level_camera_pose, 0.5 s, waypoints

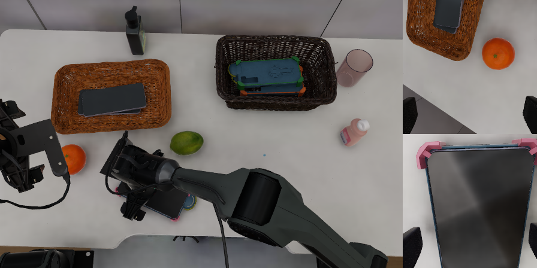R -118 884 180, 2 100 -2, 40 0 92, 99. L -323 666 231, -4 91 41, 31 40 -86, 99. Camera 907, 1 94 35, 100 -1 0
R471721295502600498540500592099 L419667308496591541531540414099

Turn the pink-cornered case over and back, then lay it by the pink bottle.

R471724296502600499541500591100 L419667308496591541531540414100
